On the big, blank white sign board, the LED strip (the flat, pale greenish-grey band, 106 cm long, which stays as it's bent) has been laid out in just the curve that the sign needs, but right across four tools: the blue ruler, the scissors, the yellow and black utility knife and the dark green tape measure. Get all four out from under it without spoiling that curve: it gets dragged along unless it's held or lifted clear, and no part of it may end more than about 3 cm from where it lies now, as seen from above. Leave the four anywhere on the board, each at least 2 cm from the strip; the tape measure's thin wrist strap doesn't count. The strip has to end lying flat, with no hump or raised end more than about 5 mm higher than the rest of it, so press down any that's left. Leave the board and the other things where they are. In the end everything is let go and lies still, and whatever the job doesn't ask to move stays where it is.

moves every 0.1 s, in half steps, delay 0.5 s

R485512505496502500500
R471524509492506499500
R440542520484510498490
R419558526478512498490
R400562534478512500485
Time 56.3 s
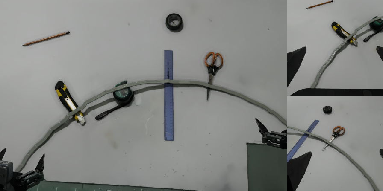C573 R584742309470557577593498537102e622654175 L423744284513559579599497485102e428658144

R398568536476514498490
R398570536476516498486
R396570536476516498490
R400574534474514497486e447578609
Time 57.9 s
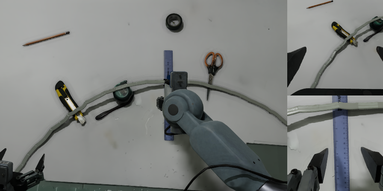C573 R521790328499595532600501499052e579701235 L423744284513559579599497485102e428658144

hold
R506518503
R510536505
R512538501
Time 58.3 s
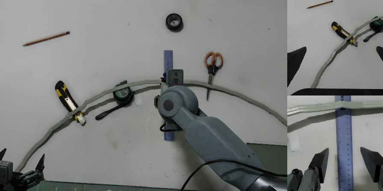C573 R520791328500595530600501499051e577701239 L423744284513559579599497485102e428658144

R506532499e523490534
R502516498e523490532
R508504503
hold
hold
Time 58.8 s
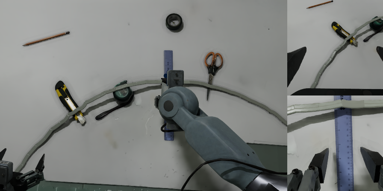C573 R521796329500595530600501499051e578700240 L423744284513559579599497485102e428658144

hold
hold
R500504500
R500508500
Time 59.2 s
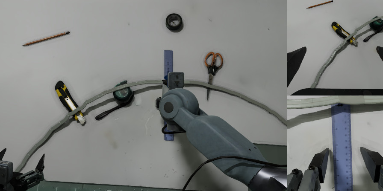C573 R521798329500595530600500499051e581699244 L423744284513559579599497485102e428658144

R500508500
R498506500e521488532
R500500500
R500500500500500500500
R496500498
R496500498
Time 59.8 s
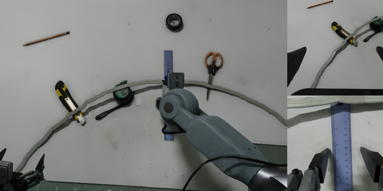C573 R521799329500595530600500498051e581699245 L423744284513559579599497485102e428658144

R498500498500500500463
R498500498500500500463e491504489
R498502498500500502474e491504489
R498502496498500502485
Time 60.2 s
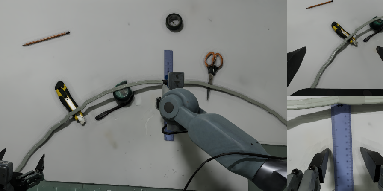C573 R521799330500595530600501498051e583698248 L423744284513559579599497485102e428658144

R502502498500500500485
R502502498500500498485
hold
hold
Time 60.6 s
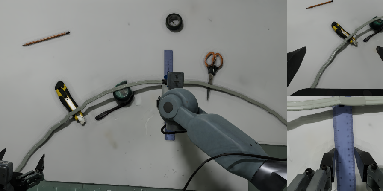C573 R521799330500595530600501498030e583698247 L423744284513559579599497485102e428658144

hold
hold
R501496492
R501488488
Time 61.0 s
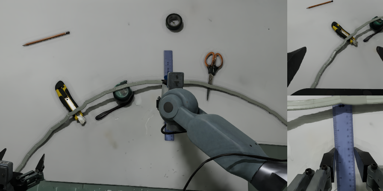C573 R520799330499595530600501498030e582698247 L423744284513559579599497485102e428658144

R511488471500488502490e554484507
R522490462502478502490e583472512
R539494450502466498490
R529490437502462502490
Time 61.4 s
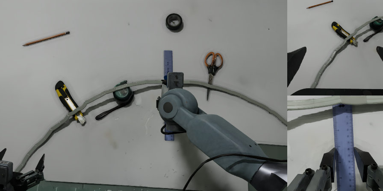C573 R521799329500595530600501498030e583698247 L423744284513559579599497485102e428658144

R536494427500462502490
R536494425500460500490e591444511
R535492429502460500490e586436523
R535492431502460502490
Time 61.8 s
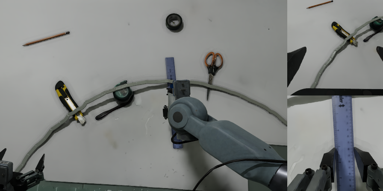C573 R526799322497596529600501508030e594694246 L423744284513559579599497485102e428658144

R531494437500466502490
R528494445500470500490
R516498457500482502490e529468513
R511502469e517478514
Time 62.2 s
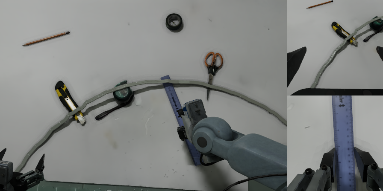C573 R534799307489596527594501535030e612685245 L423744284513559579599497485102e428658144

R501498492502498500518 L517508512500506502500
R496494502502500500518 L532514523497512506500
R494480503502500502514 L560526544497522510490
R494468503e513480515 L582534561497530512490
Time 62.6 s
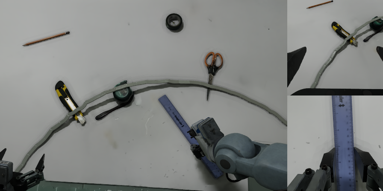C573 R542799294483596524583501556030e623676247 L423744284513559579599497485102e427659144

R500452518504510500500e517476514 L597540570495536512485
R503442534508516501500 L599542572495536514490
R503456567514526505500 L601542575495536514486
R511476590516536506500 L603542573495538514490
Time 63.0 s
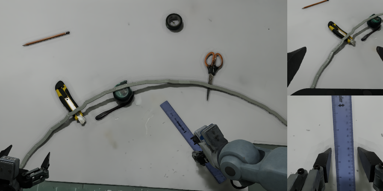C573 R543799291482596523582501557044e626673248 L428746287517561578598500479100e425661147

R518492598514536503500 L599542576495538514486
R518498602514532501500 L599544574495536514490
R521498607514532501500 L599542576497536514486
R521496609514532501500 L601544575495536514490
